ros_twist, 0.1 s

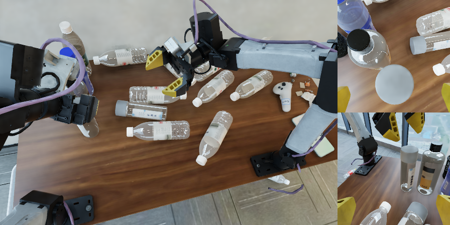R 267 32 218, -31 93 -18, 95 32 1, 85. L 233 256 225, 53 -28 -80, -46 -89 0, 93. Camera -59 136 671, 42 -21 -88, -24 -96 12

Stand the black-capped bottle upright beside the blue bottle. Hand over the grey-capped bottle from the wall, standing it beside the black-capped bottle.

right_twist: {linear: {x: 0.000, y: 0.000, z: 0.000}, angular: {x: 0.00, y: 0.00, z: 0.00}}
right_gripper: {position: 0.086}
left_twist: {linear: {x: -0.015, y: -0.001, z: 0.055}, angular: {x: 0.03, y: 0.00, z: 0.00}}
left_gripper: {position: 0.094}
